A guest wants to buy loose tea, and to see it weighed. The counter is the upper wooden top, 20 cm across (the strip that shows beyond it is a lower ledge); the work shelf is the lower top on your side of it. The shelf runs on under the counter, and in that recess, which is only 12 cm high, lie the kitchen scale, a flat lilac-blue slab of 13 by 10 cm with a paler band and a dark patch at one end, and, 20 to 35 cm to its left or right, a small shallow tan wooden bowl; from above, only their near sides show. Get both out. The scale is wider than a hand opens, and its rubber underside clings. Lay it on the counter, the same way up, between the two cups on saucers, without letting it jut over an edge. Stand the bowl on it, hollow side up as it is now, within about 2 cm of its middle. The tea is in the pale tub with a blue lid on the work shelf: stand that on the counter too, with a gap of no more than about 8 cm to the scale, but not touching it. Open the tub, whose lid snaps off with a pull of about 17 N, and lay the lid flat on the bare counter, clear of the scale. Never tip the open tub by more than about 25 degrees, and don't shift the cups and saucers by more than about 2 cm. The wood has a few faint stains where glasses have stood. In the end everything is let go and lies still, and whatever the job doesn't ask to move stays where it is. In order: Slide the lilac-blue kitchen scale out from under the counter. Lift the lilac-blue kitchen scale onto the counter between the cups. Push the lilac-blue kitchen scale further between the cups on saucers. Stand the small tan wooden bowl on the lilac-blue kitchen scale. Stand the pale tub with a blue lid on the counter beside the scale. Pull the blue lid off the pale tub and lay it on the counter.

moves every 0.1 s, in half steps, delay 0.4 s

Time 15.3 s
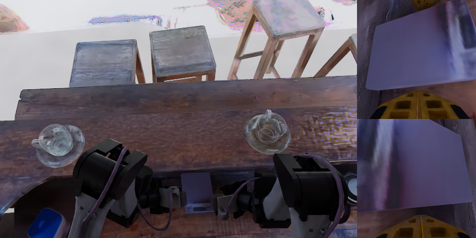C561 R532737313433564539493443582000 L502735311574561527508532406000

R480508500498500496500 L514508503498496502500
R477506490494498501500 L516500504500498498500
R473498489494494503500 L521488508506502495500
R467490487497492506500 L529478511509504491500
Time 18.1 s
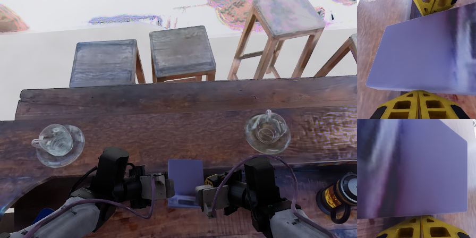C561 R518695310436565541492442581000 L491692310573562530512532406000

R418438588520490516500 L501486554501522486500
R420438584522490516500 L504492546499520486500
R418436586522492516500 L502496546497520486500
R418434588522492516500 L502498544495520486500
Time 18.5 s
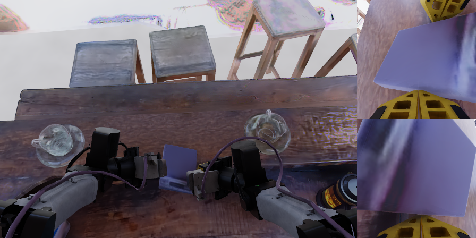C561 R514697318436566540493444582000 L488691320573561531510535407000

R420432586522492516500 L504498540493520487500
R422438588522492516500 L506506538493518487500
R434454583517494514500 L498520538489514491500
R462494568509500509500 L493540533488508497500
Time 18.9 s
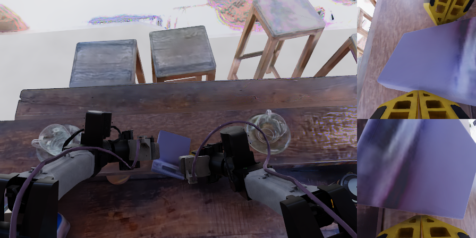C561 R508698330436566539493444583000 L483690334574560530508537407000

R479514550504502504500 L490550525488504499500
R489514529 L494548505488502501500
R492504523506504503500 L498542498490502501500
R496514516504506500500 L496538496492500501500
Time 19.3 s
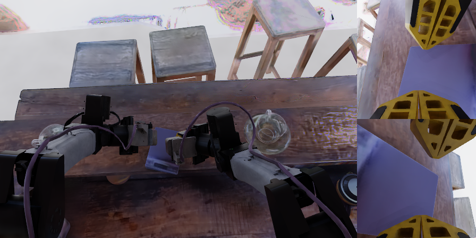C561 R498694342431560540492438578000 L483690343579556524503537407000

R497524514502506498500 L494538499492498501500
R503532514502508496500 L492542499492498503500
R509540513499510494500 L488544497490496505500
R522544516499516488500 L480542496489494507500
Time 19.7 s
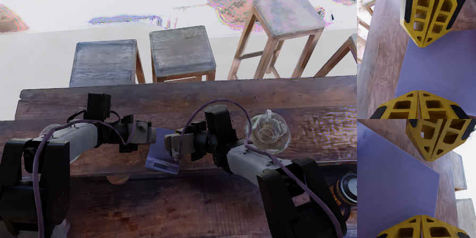C561 R498696344430559539492439579000 L483695343579557522501534406000

R532548519496520484500 L470540499489492509500
R542550520496522482500 L464540499489490511500
R546552522496524480500 L464540497489492511500
R548552522496524480500 L471536495489494511500
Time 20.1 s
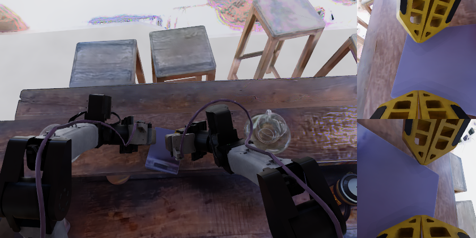C561 R498696344428558538493439579000 L483697343579557522502534406000

R554550521496524480500 L475532490489496509500
R558546521496524480500 L477528490489496507500
R562544522496524480500 L475522492489496507500
R568542522496524480500 L473518493491496507500
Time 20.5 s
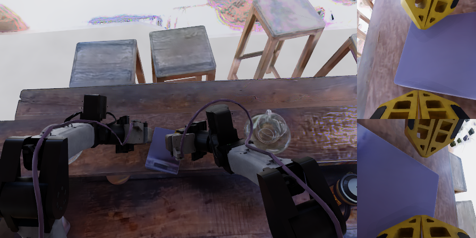C561 R498696344428558538493439579000 L479698344577559525504534406000

R568538520496522480500 L475516492491498507500
R553536511494518482500 L480514496492498505500
R541534506495516484500 L486512497492498505500
R535532505495514484500 L490510499494498505500
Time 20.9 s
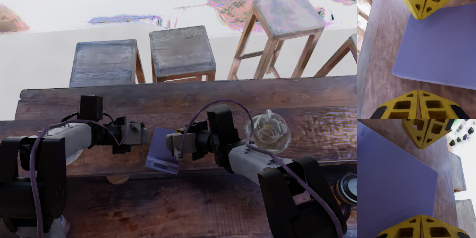C561 R501697345430558540494438579000 L476699344576560524504533406000

R535532505495514484500 L492510501494498505500
R535532505495514484500 L492510501494498505500
R535532505495516484500 L492510501494498505500
R535532505495516486500 L492510501494498505500
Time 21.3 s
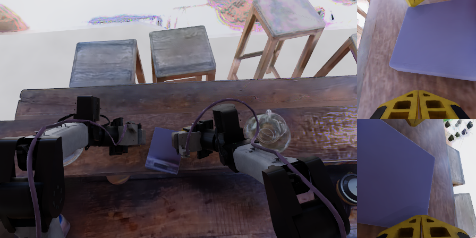C561 R503697346431559542495438578000 L474699343576561524504532405000

R533530505495514486500 L494512499
R533530505495514486500 L496512498
R533530505495514486500 L498512498
R533530505495514486500 L500508498
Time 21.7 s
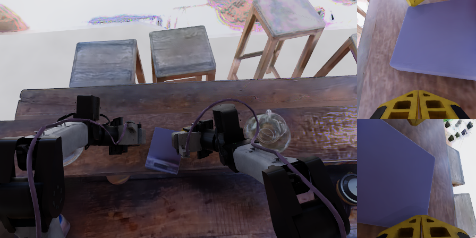C561 R503697346431559542494438578000 L474699344575562524504531405000

R533530505495514486500
R533530505495514486500
R533530505495514486500
R533530505493514487500
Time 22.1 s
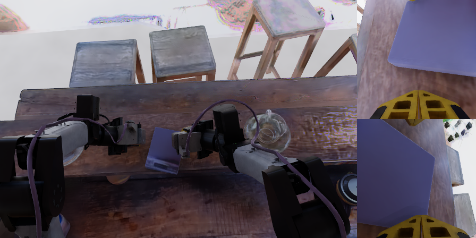C561 R503697346431559542494438578000 L473701343574563523504529404000

R533530505493514487500
R533530505493514487500
R500500500500500500500 L500500500
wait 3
R503506490492506501500 L504502496500506500500
R506510479484510504500 L505502491500510500500
R507514469478514504500 L509504489500516500500
R508516461472518505500 L513504485498518498500
R504518455469518507500 L514504481498520498500
R498514454469518509500 L516502476498520496500
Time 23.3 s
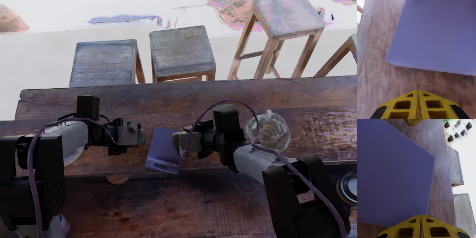C561 R503697346431558543495437578000 L473701343574564522503530405000

R487492465477516512500 L518502474497522494500
R484490463477514512500 L520500474495522494500
R486492463477514512500 L520500476495522494500
R482494463477512512500 L520498474495520494500
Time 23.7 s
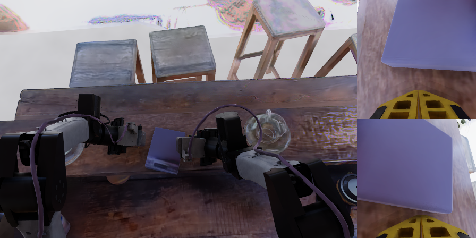C561 R508703341436564542503447585000 L473702343574565518496531405000

R480494464481508512500 L520496476495518492500
R483492469485504509500 L514494477495514492500
R487490471489500507500 L508492483495510492500
R491488473491498507500 L503490486495508492500
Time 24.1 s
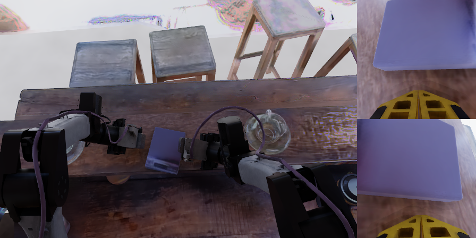C561 R510703338438566542514457589000 L474703342575565512487532406000

R495486472491498507500 L499490488495506492500
R492486475491498507500 L501492488493506493500
R488486479493496507500 L501494488493504493500
R484486483495496507500 L505494487493502493500
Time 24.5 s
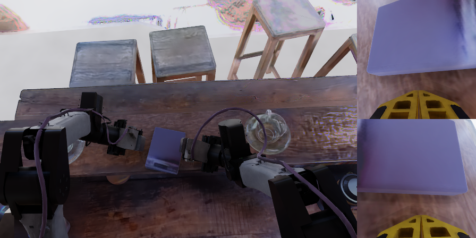C561 R510703336438567542518460590000 L474702340576565508482532407000

R485486485495496507500 L507494487493502493500
R485486485495496507500 L507494489493502493500
R485486485495496507500 L507494489493500495500
R485486487497496506500 L507496491495500494500
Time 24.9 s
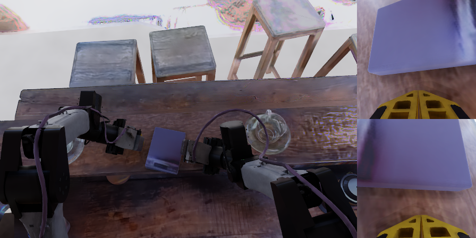C561 R511703334438567541518462591000 L473702340576565507480532407000

R485486491499496506500 L505498493
R488488497 L504498496
R490488503 L502500496
R490488505504498504500 L502502496
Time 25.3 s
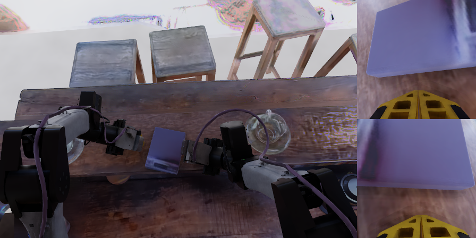C561 R511703333438568539519465592000 L474701339577564505481531407000

R491488507506498501500
R493488507506498501500
R493488509506498501500
R495488509506500501500
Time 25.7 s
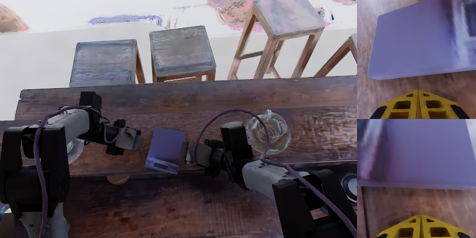C561 R511703332437568537519467593000 L474701339578563505481531407000

R497488510506500501500
R497488510506500501500
R499488510506500501500
R499488512506500501500
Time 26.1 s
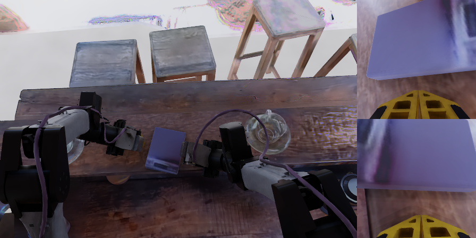C561 R510703331437568536518468593000 L474701339578563505481531407000

R485488515506500501500 L506504499505498506500
R474486521 L514508497511496511500
R474490521 L512508497511496511500
R480498520 L511500507513498513500
R493512515 L505504514509498511500
R497522512500506498500 L499508512507498509500
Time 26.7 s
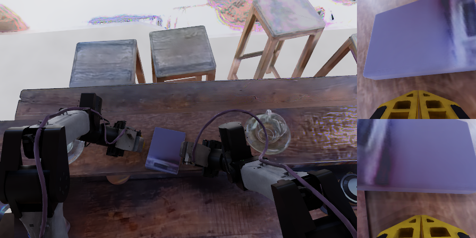C561 R509703331436568536518467593000 L475703337578562505482530406000

R493522513498506496500 L505506508507498509500
R487522511498504496500 L510506503505500510500
R481516508498500498500 L518502494503502508500
R476508504500496502500 L523500488498506504500
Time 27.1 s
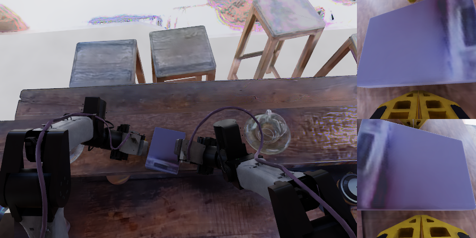C561 R505700333434565538517464592000 L477703337577563507483532407000

R469500507503494506500 L525494484498506502500
R461490508505492508500 L531488483498508498500
R457478512509490511500 L535480485500508496500
R452466519513490513500 L537472486501510494500
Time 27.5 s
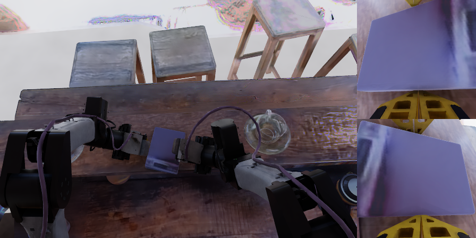C561 R504700333434565538518464592000 L478703337578562509484533407000

R448456525515484515500 L539464492503508492500
R445446533515480515500 L542454498505504489500
R444446547515468515500 L541448510505496491500
R457468550509462509500 L537446525509486491500
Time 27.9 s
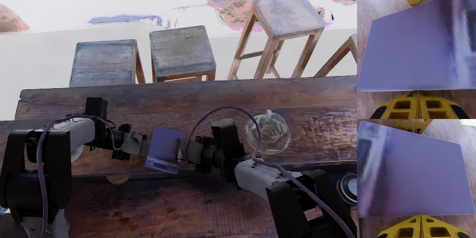C561 R504700333434565538518465592000 L478703337578563509484533407000

R484516542496460500500 L520452540511476493500
R501550532487460493500 L511460553514470495500
R511564513483468492500 L505472552514474497500
R514564497483476492500 L500484544512480501500
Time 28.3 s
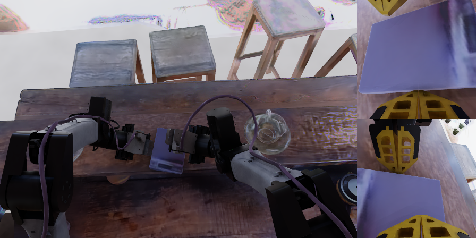C561 R495687341425555537511455589000 L482701337578562509486531406000

R514564481483486492500 L495494533511486505500
R514564481483492492500 L492502525509490507500
R519562488485498491500 L488510519507492509500
R524562494487502491500 L485516515505492512500
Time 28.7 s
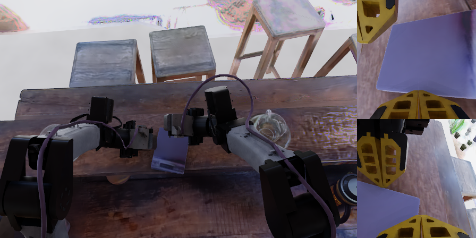C561 R495690348421557525497457590000 L483699340579559518499531405000

R534558501489506489500 L475518516503490514500
R545556506489508487500 L467518517504488516500
R551556505489510485500 L463516518504490516500
R551554503489510485500 L461514516504490516500
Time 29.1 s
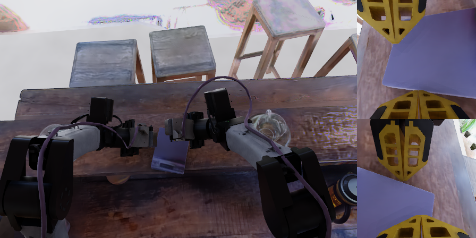C561 R496694346422559520493460592000 L483700342577560521501532405000

R542552500489508485500 L465510515503492514500
R536546497489504487500 L471504511503494512500
R534540495489504489500 L475500510505496510500
R534534495491502491500 L473494511505498510500
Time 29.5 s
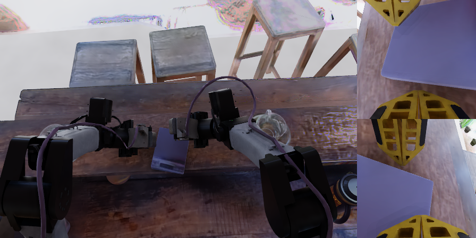C561 R500696348424561523496461592000 L480702343574563524504532405000

R534530497491502493500 L471490511507500509500
R534526497493502493500 L471486511507500507500
R528524497493502495500 L477484514509500507500
R524524496493502495500 L486482519511500507500
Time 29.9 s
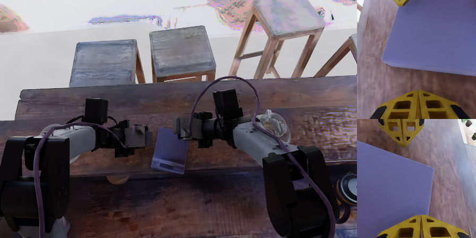C561 R503697348426564523496463593000 L477702343572564524505530405000

R522524496493502495500 L490482519513502507500
R518524494493502495500 L492482519513500507500
R518524494491502495500 L492482519513500507500
R518524494493500495500 L492482519511500507500
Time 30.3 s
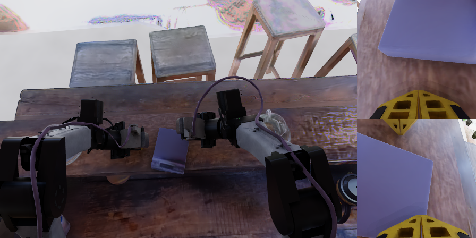C561 R505697348426564523496463593000 L475703341572565523506528404000

R516524495491502495500 L492482519511500507500
R516522495491502495500 L492484519511500505500
R512522495493502495500 L495488513506500503500
R510522497493502495500 L497494506
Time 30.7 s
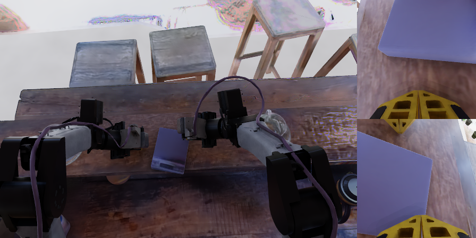C561 R505697348426564523496462593000 L474703342572566524505529404000

R508520497495502494500
R506520497495502494500
R506520497496502496500
R506518497496502496500
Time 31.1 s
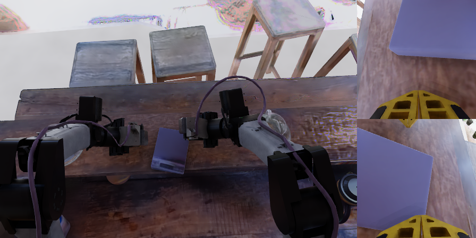C561 R506697348427564522496463593000 L473701344570566526504533406000

R504518496
R506518495
R504518496
R504516496
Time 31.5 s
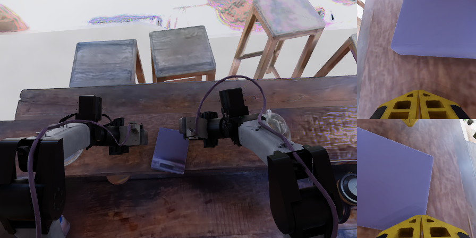C561 R506697348426564522495463593000 L473701344570567526504533406000

R506516497
R504518496
R504516496
R506516497
R506516497
R508484495
R512450495
R507442469496516502514
R499434446499528508510
R485430425502538518517
R464414437515544527508
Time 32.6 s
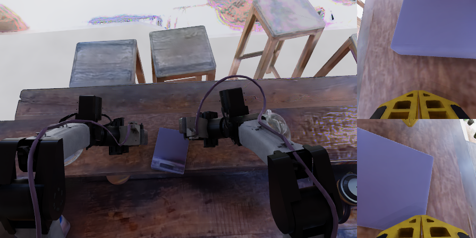C561 R507697348427565521495465593000 L473701344570567526504533406000

R450398485527530528506
R445390495533534531511
R447392497535538535511
R453404474531546535516
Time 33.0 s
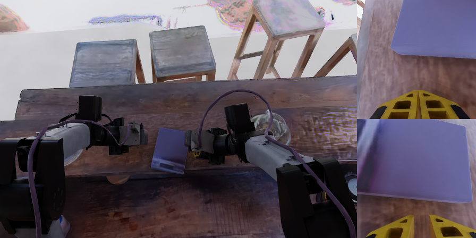C561 R513702334435573523509477597016 L473701344570567526504533406000

R447404473532546537511
R449400493534550541514
R454400502534552543509
R456404506534554543513
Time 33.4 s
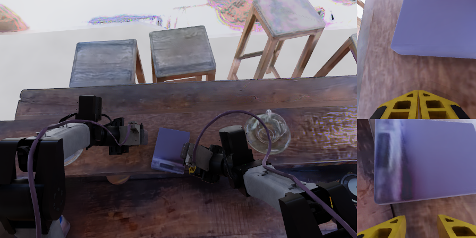C561 R510702322441571538531477592033 L473701344570567526504533406000

R456406506534554545509
R457408508534554545514
R457410512533556547509
R455414514533556549512
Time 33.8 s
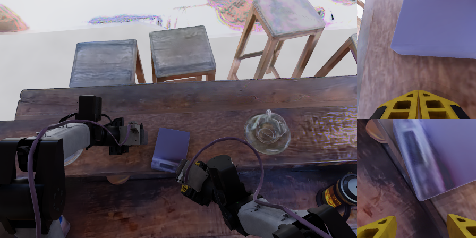C561 R508703314450568554553475581050 L473701344570567526504533406000

R457426512529556549507
R459440508525556548505
R459442508525556548500
R453442513525556550500
